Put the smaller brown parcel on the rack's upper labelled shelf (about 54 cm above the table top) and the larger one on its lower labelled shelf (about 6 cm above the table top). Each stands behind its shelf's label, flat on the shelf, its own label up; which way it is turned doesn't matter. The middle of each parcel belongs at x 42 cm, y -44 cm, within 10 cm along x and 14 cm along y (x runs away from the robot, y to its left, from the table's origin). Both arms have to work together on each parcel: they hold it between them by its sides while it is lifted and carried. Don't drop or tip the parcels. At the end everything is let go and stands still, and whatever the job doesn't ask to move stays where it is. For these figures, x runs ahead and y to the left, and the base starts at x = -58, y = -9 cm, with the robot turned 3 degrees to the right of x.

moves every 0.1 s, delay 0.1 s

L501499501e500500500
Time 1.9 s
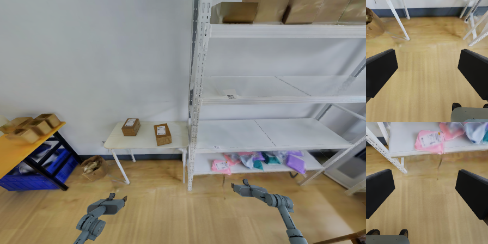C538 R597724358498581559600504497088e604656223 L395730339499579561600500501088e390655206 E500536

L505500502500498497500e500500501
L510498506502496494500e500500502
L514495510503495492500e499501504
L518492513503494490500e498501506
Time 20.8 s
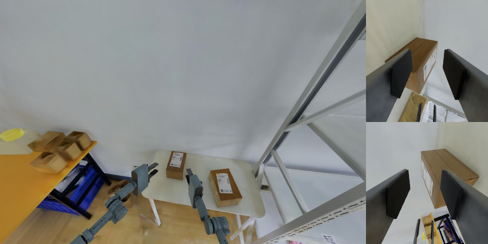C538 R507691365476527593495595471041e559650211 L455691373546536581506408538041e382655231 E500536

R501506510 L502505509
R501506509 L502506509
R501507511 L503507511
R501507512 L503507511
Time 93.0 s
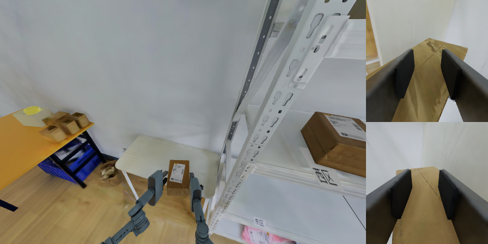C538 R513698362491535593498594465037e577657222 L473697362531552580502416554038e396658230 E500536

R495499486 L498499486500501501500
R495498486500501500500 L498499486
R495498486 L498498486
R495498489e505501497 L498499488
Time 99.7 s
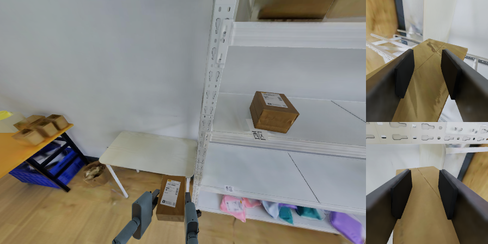C538 R505688328492535593498594465037e579654199 L466686328530552580504416554038e385654200 E500536

B483490489
B483490489
B484489488
B485488487
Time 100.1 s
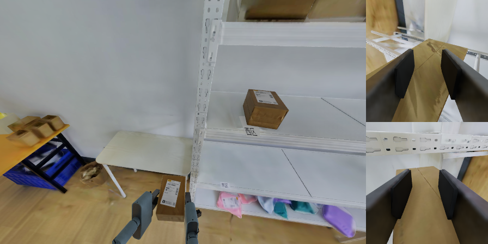C538 R505688328492535593498594465037e580654199 L466686328530552580504416554038e385654200 E500536

B486486486
B486485486
B487485485
B487485485
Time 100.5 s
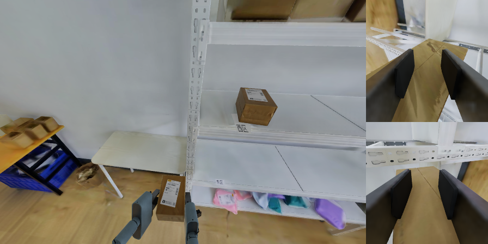C538 R505688328492535593498594465037e579654199 L466686328530552580504416554038e385654200 E500536

B487485485
B487485485
B487485485
B487485485
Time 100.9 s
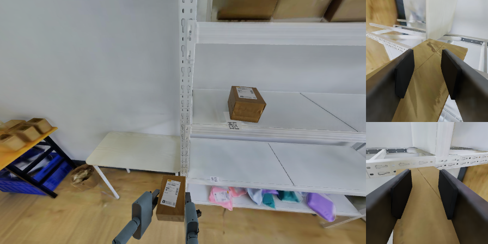C538 R505688328492535593498594465037e579654199 L466686328530552580504416554038e385654200 E500536

B487485485
B487484485
B490484484
B493483483
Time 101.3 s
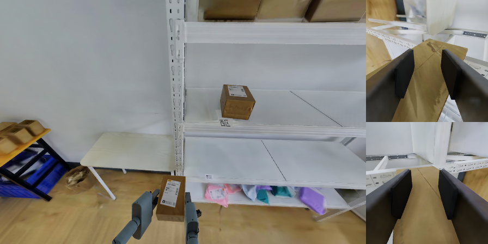C538 R505688328492535593498594465037e579654199 L466686328530552580504416554038e385654200 E500536

B496483482
B498482481
B498482481
B499482481
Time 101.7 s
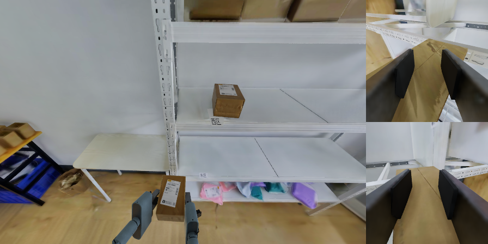C538 R505688328492535593498594465037e579654199 L466686328530552580504416554038e385654200 E500536

B499482481
B500482481
B501482480
B501482480
